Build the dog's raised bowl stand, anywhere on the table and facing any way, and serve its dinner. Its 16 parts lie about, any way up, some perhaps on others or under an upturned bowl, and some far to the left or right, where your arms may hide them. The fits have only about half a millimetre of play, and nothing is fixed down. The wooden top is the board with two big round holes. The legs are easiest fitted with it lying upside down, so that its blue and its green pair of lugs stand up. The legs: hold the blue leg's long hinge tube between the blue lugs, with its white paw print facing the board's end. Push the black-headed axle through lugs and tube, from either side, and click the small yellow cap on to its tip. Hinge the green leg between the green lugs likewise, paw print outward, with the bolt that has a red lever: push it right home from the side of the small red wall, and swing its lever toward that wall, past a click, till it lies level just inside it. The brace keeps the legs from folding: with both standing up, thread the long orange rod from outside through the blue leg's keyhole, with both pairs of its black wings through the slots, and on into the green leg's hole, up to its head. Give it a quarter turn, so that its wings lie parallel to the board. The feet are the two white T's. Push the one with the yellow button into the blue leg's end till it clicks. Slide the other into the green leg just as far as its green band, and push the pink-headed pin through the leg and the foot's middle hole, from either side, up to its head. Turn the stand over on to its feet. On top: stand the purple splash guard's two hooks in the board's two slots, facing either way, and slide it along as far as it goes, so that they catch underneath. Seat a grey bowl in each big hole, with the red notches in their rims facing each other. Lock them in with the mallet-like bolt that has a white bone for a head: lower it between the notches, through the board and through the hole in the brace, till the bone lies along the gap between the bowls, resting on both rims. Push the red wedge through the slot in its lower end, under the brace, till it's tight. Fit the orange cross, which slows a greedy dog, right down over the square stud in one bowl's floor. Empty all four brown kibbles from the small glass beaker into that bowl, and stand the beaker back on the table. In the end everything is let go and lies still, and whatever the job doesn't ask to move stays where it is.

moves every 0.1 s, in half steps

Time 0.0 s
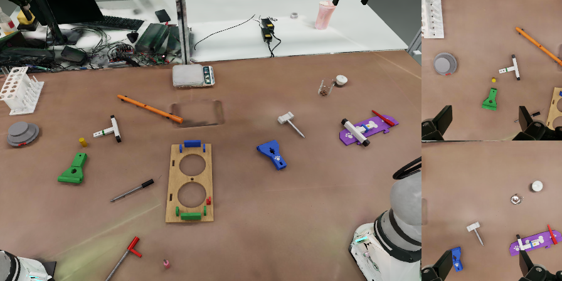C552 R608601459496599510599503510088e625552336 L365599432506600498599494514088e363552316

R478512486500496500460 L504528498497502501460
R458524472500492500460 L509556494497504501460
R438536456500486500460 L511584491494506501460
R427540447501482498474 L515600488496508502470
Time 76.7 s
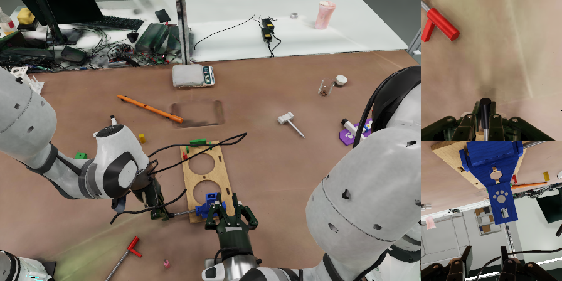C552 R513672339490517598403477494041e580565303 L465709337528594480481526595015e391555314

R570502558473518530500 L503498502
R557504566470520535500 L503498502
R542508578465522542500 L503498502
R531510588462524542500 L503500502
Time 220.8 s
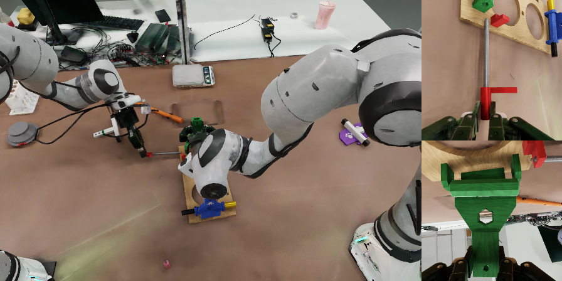C552 R488683414485533593401491487034e575571333 L439709397537571440513433427015e381580352

R523522498497500493490
R523522498497500493490
R520514499501500498490
R520508499504500501490
R518504498
R516500498
R513498499
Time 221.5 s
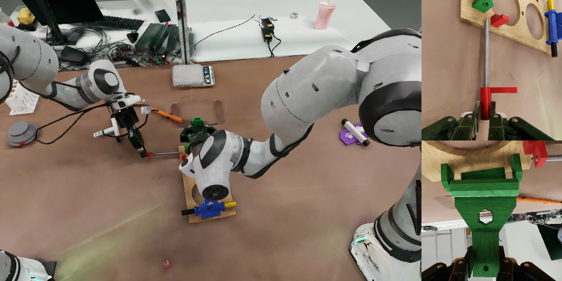C552 R489683414484532593401490487034e575571333 L439709397537571440513433427015e381580352

R511498498
R511498498
R511498498
R513500499
R513500499
R510500499
R506498499
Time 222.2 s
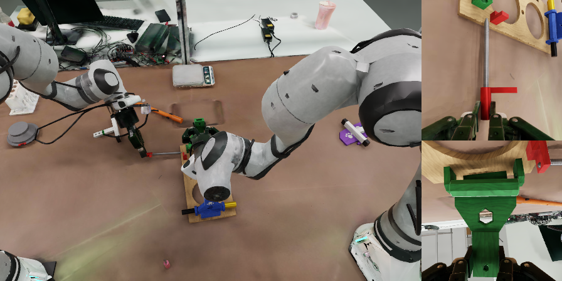C552 R491684414485532593401492487034e575571333 L439709397537571440512433427015e381580352

R503498499
R502498501
R502500501
R502502501
R502504501
R502506501501500498490
R502508501
R499508502501500496490
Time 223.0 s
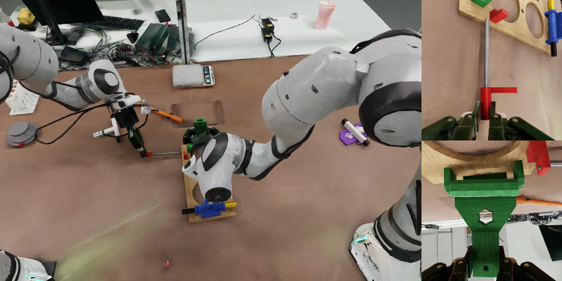C552 R491684414485532594401492487034e574571333 L439709397537571440512433427015e381580352

R497508501
R497508501
R497508501
R496508502
R496508502
R496508502
R498508503
R498506503
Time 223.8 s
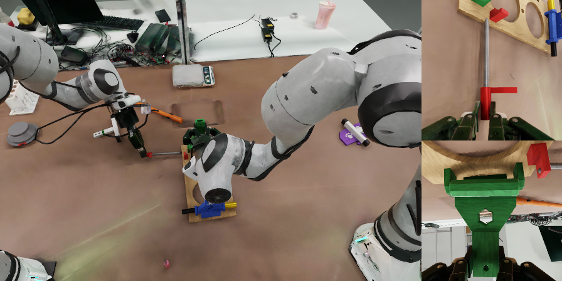C552 R491685413485531594401494486034e574571333 L439709397537571440512433427015e381580352

R498506503
R498504503
R498504503
R498504503
hold
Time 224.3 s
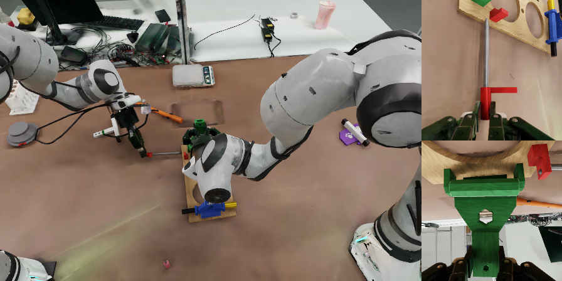C552 R491685414485531594401494486034e574572333 L439709397537571440513433427015e381580352

hold
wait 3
R498504499498502496490
R498506499497504493490
R496510499497504491490
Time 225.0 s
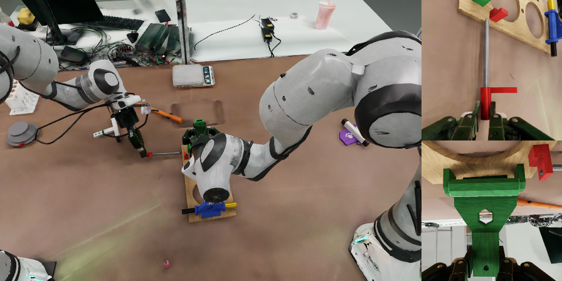C552 R491686414486532594401496487034e573573333 L439709397537571440513433427015e381580352

R496512499496504488490
R494512498498504489490
R494508498498502492490
R495502497
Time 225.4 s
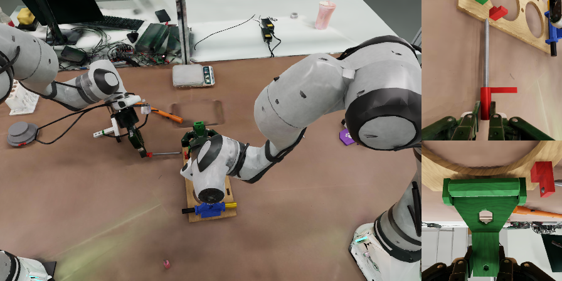C552 R490690415489533594401501488034e571575334 L439709397537571440513433427015e381580352

R495498497
R497498493
R497500493
R497502493
R497504493
R497504493
R497504493
R497504493
R497504493
R497504493
R497504493
R497504493
R497504493
R499502494500502500514
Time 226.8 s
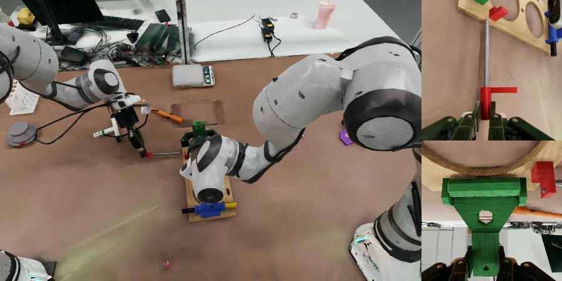C552 R490690415489533594401502488035e571576334 L439709397537571440512433427015e381580352

R499500497500502500512
R501500498500500500512
R500498500500500500508
R499492502490500501500
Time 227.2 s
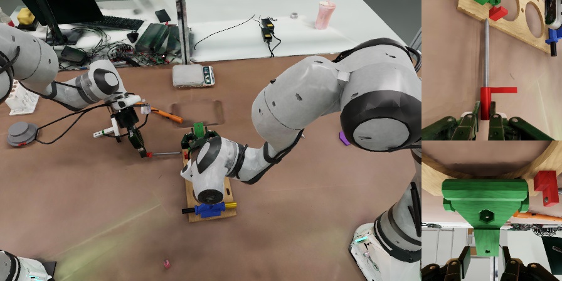C552 R490692415490534593401503488047e570576335 L439709397537571440512433427015e381580352

R497484501483500501500
R498482503468500498500
R502476504458500498500
R505468503452500497500
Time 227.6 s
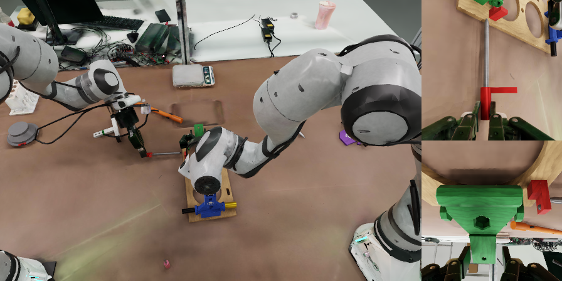C552 R489695415490545589401503488047e571576336 L439709397537571440512433427015e381580352

R507460500449500497500
R506460494449500497500
R504464491449498497500
R502468489451498499500
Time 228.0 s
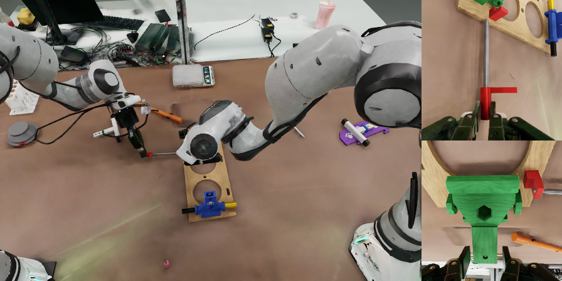C552 R490694417493570571401502488047e579571342 L439709397537571440512433427015e381580352

R502472489451498499500
R502474489457498500500
R502474489462496499500
R503474488471496500500
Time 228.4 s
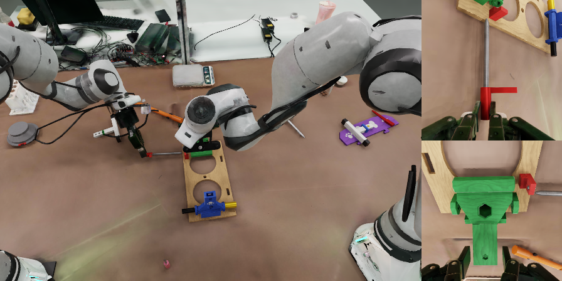C552 R490694417494585553401501488047e583571347 L439709397537571440512433427015e381580352

R502474487478498500500
R502476487487498501500
R500476486493498500500
R502478487
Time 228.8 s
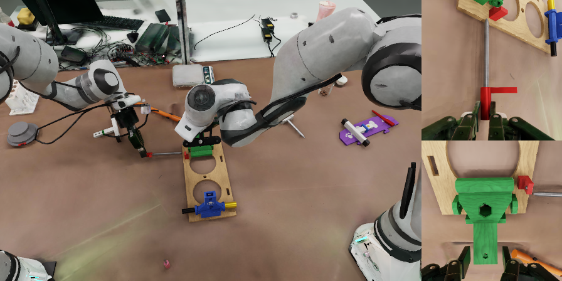C552 R490693417494588547401500487047e584570349 L439709397537571440512433427015e381580352

R502478487
R502478489
R506478492
R508480496
